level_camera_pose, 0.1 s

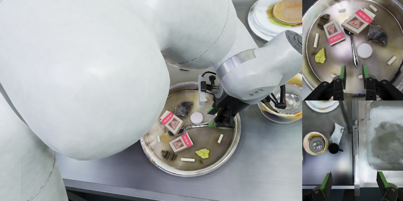R 417 337 260, 8 90 43, 98 0 -18, 88. L -8 685 400, -55 83 9, 5 -7 100, 36. Camera 721, -23 78 58, 96 28 0
R604584315508590543598500482088 L498671350445583509505493600036

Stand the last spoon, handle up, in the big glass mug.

L495677351446584509505493600036
